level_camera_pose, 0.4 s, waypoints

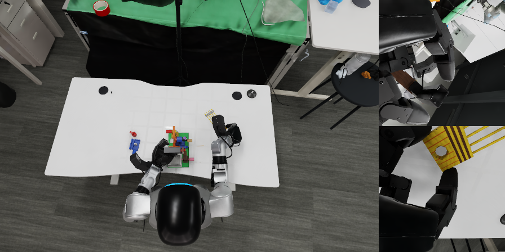R 169 1022 367, -38 84 39, 78 7 62, 48, tips 2 56 135, -1 114 130, -42 45 65. L -104 881 224, 59 -81 -5, -12 -2 -99, 47, tips 11 -56 128, 10 -112 134, -36 -43 61. Camera 1091, 0 93 36, 100 0 0
R542755342462584539578507562048t500500500i500500500m500500500 L474720306559419495488498401047t500500500i500500500m500500500

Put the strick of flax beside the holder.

R523739341427560533548510587000 L474720306559419495488498401053
